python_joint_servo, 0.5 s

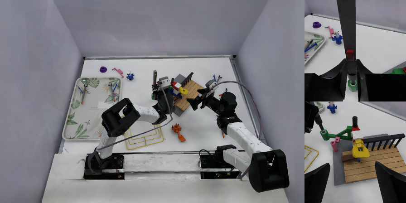R joints 8 57 22 25 -32 -6, 309 -174 191, 76 64 -15, 64 -76 0, 82. L joints -57 116 62 63 -79 10, 378 35 182, 92 38 1, 38 -92 -1, 14. Camera -173 54 959, 50 0 -87, -1 -100 0
right.servo_j([0.136, 0.988, 0.389, 0.437, -0.553, -0.097])
right.gripper.move(0.082)
left.servo_j([-0.998, 2.024, 1.083, 1.093, -1.385, 0.168])
left.gripper.move(0.014)

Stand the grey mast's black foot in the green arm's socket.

right.gripper.move(0.083)
left.servo_j([-0.991, 2.004, 1.033, 1.057, -1.338, 0.095])
left.gripper.move(0.000)
